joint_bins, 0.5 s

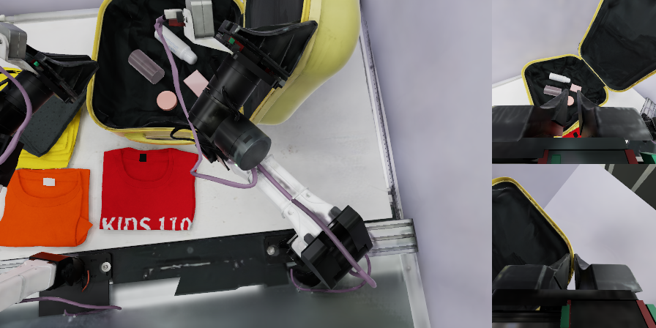R joints 37 90 76 86 66 -120, 330 -261 493, 65 -65 39, -67 -26 69, 8. L joints -15 80 69 4 25 -11, 408 115 327, 76 -64 -11, -60 -76 24, 21. Camera 66 -159 885, 20 -2 -98, -10 -100 0

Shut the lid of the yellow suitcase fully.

154 147 146 127 117 129 0 136 164 163 143 172 128 0
